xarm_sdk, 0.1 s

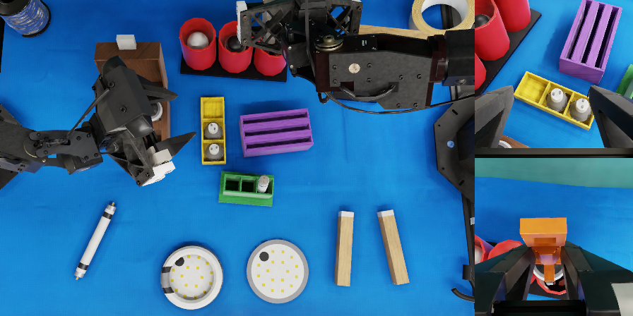R 174 -69 217, 74 10 -66, 11 -99 -3, 17. L 20 79 171, 37 -73 -58, -90 -44 -2, 56. Camera -145 21 757, 17 -4 -98, -1 -100 4
right.set_servo_cartesian([174.4, -69.3, 217.4, -177.2, -48.5, 4.2])
right.set_gripper_position(229)
left.set_servo_cartesian([20.1, 78.5, 170.9, -178.1, -54.5, -65.7])
left.set_gripper_position(781)

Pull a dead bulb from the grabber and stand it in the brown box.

right.set_servo_cartesian([172.5, -71.6, 222.5, -179.9, -48.2, 6.5])
right.set_gripper_position(0)
left.set_servo_cartesian([18.9, 69.4, 171.6, -179.7, -55.1, -65.6])
left.set_gripper_position(766)
